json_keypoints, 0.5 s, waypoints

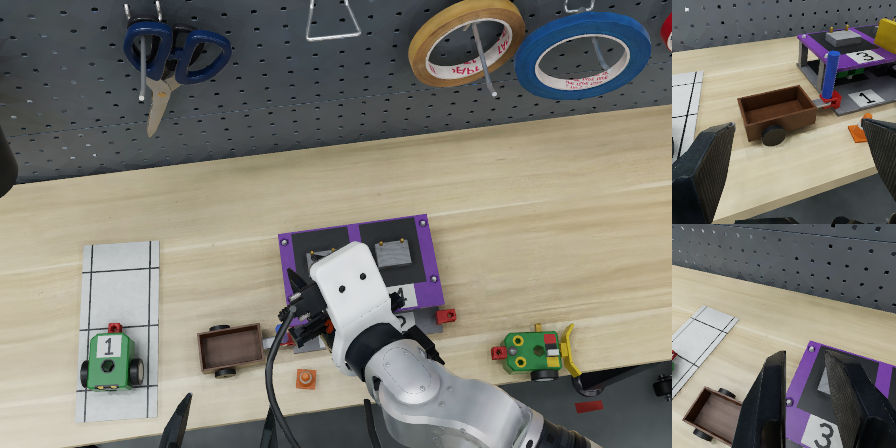R 304 64 132, 77 46 -44, 46 -88 -11, 22. L 195 151 57, 95 -23 -22, -24 -97 0, 75. Camera 107 55 787, 35 -3 -94, -10 -100 0
{"right": {"points": [211.3, 8.8, 184.5, 294.6, 82.1, 134.4, 313.6, 45.5, 129.7]}, "left": {"points": [81.4, 178.9, 84.0, 183.8, 105.0, 57.2, 206.4, 197.4, 57.3]}}

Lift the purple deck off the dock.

{"right": {"points": [205.5, 1.7, 195.4, 288.8, 27.2, 110.1, 291.1, -15.1, 110.3]}, "left": {"points": [81.5, 179.1, 84.0, 184.0, 105.7, 57.2, 206.3, 197.1, 57.4]}}
